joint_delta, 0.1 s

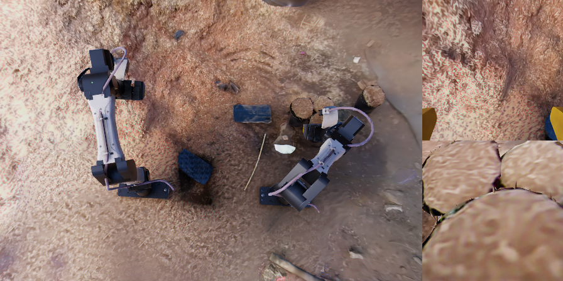R joints -41 67 39 -30 -32 -39, 264 -395 124, 68 10 -72, 12 -99 -2, 79. L joints 13 77 99 -85 7 13, 274 325 308, 46 -2 -89, -1 -100 1, 94. Camera -260 -5 1227, 37 2 -93, 6 -100 0

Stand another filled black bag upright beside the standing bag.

R499499498505500498494
